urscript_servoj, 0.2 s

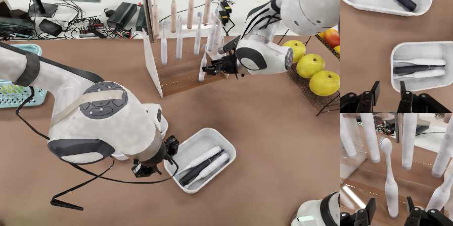R joints 33 25 -12 -121 135 153 -145, 624 -261 117, 60 53 -60, 66 -75 0, 54. L joints -69 11 -9 -129 10 154 -121, 137 -58 181, 10 -24 -97, 56 -79 25, 39. Camera -111 -69 769, 59 -1 -80, -2 -100 0
servoj([0.5840, 0.4426, -0.2169, -2.1081, 2.3511, 2.6711, -2.5245]) # right
rq_move(101) # right
servoj([-1.2054, 0.1985, -0.1554, -2.2443, 0.1823, 2.6925, -2.1066]) # left
rq_move(143) # left

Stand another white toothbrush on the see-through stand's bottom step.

servoj([0.5860, 0.3241, -0.2334, -2.2395, 2.3498, 2.6536, -2.5659]) # right
servoj([-1.3340, 0.2311, -0.0884, -2.1333, 0.4156, 2.5151, -2.3640]) # left
rq_move(144) # left
